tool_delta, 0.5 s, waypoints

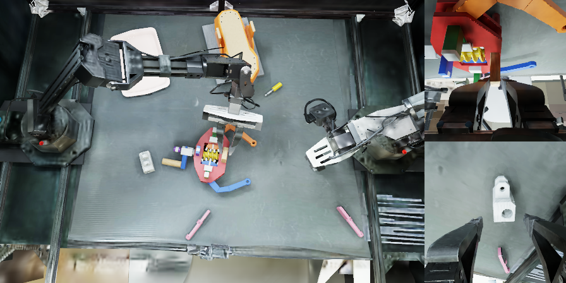R 307 865 199, 0 100 0, 91 0 40, 50. L 42 852 222, -14 69 -71, 98 1 -19, 14. Camera 937, 1 96 28, 100 -1 0

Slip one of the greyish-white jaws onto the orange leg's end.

R503501517500500500501 L501499506502500500486
